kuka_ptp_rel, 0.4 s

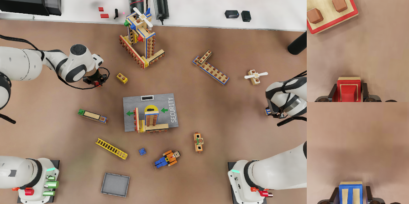R joints 4 14 -29 -152 23 165 -142, 359 -757 16, 0 0 -100, 100 8 0, 41. L joints -4 30 -21 -123 20 149 -47, 516 295 17, -1 -1 -100, 15 -99 1, 38. Camera -12 -4 1117, 35 -4 -93, 0 -100 4

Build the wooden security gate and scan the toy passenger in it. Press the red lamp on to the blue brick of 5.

R: PTP_REL {A1 0.13, A2 0.01, A3 -0.13, A4 0.02, A5 0.11, A6 -0.03, A7 0.12}
R: GRIP(0.0)
L: PTP_REL {A1 0.11, A2 0.00, A3 -0.07, A4 0.03, A5 -0.10, A6 -0.08, A7 0.16}
L: GRIP(0.0)
